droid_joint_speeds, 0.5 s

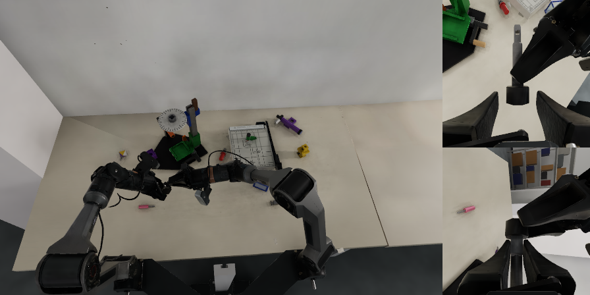R joints 42 115 -65 -67 -51 -45, 262 147 151, 1 97 -25, 9 25 96, 15. L joints -5 73 -46 -35 58 57, 242 181 161, 20 -49 -85, -70 -68 22, 47. Camera -130 5 992, 53 -3 -85, -6 -100 0

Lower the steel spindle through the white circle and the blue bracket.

[0.00, 0.00, 0.00, 0.00, 0.00, 0.00, 1.00, -0.05, 0.04, 0.04, -0.03, -0.09, 0.01, 0.52]
